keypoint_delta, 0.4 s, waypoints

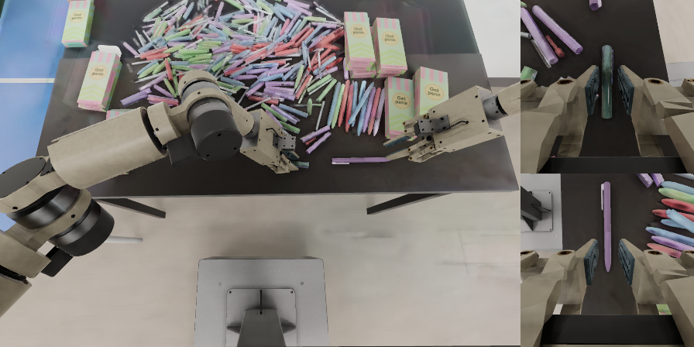R 297 519 206, -37 93 0, 0 0 100, 23. L 77 570 195, 53 85 -5, -8 -1 -100, 21. Base. Head 0 74. Camera 592, 0 96 28, 100 0 0

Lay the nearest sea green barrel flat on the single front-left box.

R500500500500501494499501503 L501503499501500521498500480 B500500500 E500500
